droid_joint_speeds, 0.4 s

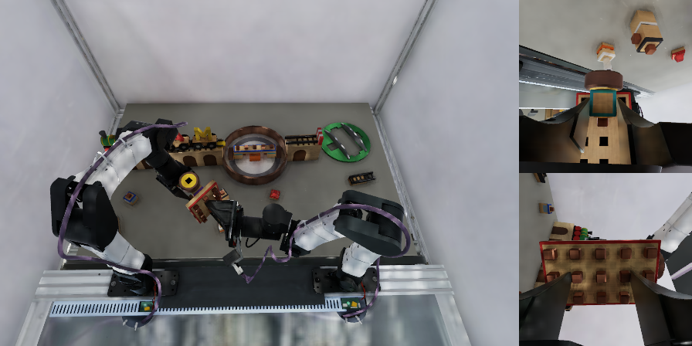R joints 68 91 25 66 -15 -101, 150 90 195, 11 99 2, -17 0 99, 78. L joints -14 91 76 -78 23 -60, 225 155 153, -14 -37 -92, 73 -66 16, 32. Camera -184 -23 902, 54 -2 -84, -2 -100 2

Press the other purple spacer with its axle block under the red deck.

[0.02, 0.00, 0.00, -0.01, 0.04, 0.00, 0.56, -0.02, 0.00, 0.01, 0.04, 0.00, -0.04, 1.00]
